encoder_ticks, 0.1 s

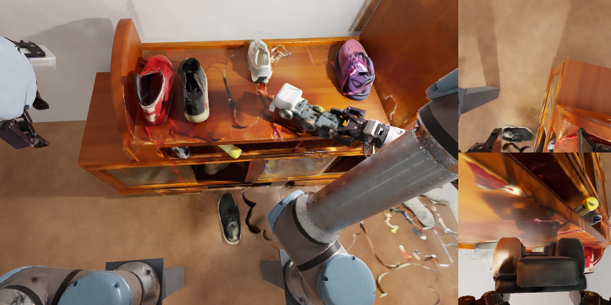R joints 27 -66 121 -82 -30 -154, 472 -379 751, 57 79 -23, -81 59 1, 72. L joints 83 -113 108 -84 -88 71, 340 351 991, -1 4 -100, 98 21 0, 87. Camera 66 -3 1420, 41 -5 -91, -7 -100 2
2351,1297,3420,1112,1703,291,72,2987,767,3273,1087,1052,2857,87

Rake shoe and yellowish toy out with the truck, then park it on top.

2381,1336,3407,1024,1807,365,32,2987,767,3273,1087,1052,2857,88
